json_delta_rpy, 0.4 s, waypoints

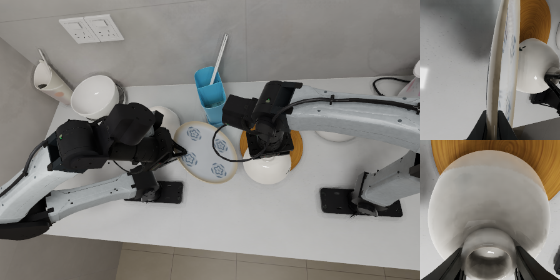R 103 -54 136, 2 -3 -100, 17 -99 3, 41. L 73 169 205, 24 -51 -82, 33 -76 57, 7. Camera -114 -9 727, 39 18 -90, 8 -98 -16

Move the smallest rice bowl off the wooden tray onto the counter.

{"right": {"position": {"x": -133.6, "y": 7.2, "z": 9.0}, "rotation": {"roll": 1.9, "pitch": 0.9, "yaw": 13.5}, "grip": 0.00}, "left": {"rotation": {"roll": 0.1, "pitch": 0.0, "yaw": 0.0}, "grip": 0.00}}
